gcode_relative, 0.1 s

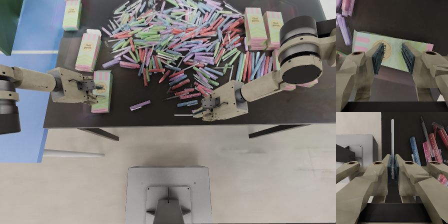R 452 -103 59, 0 42 -91, 100 -1 0, 4. L 539 249 53, 29 -19 -94, -94 -23 -24, 30. Base. Head 0 74. Camera 305 0 592, 28 0 -96, -1 -100 0

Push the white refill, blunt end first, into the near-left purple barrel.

T1 G91 G1 X0.0 Y0.0 Z0.0 A0.0 B0.0 C0.0 S0.0
T2 G91 G1 X-10.4 Y-22.7 Z0.8 A-3.4 B1.0 C0.9 S29.1
